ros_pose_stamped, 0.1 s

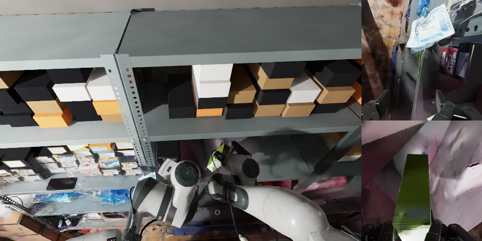R 466 -214 524, 59 15 -79, -42 -78 -47, 43. L 265 -2 638, 35 9 -93, 90 24 37, 73. Camera -104 -34 1430, 69 4 -72, 5 -100 -1
right_pose: {position: {x: 0.4658, y: -0.2140, z: 0.5235}, orientation: {x: -0.902, y: 0.288, z: -0.274, w: 0.171}}
right_gripper: {position: 0.0431}
left_pose: {position: {x: 0.2646, y: -0.0023, z: 0.6380}, orientation: {x: 0.598, y: 0.779, z: 0.148, w: 0.114}}
left_gripper: {position: 0.0731}

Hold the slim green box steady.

right_pose: {position: {x: 0.4681, y: -0.2152, z: 0.5283}, orientation: {x: -0.899, y: 0.281, z: -0.266, w: 0.206}}
right_gripper: {position: 0.0032}
left_pose: {position: {x: 0.2745, y: -0.0184, z: 0.6339}, orientation: {x: 0.601, y: 0.773, z: 0.155, w: 0.129}}
left_gripper: {position: 0.0728}
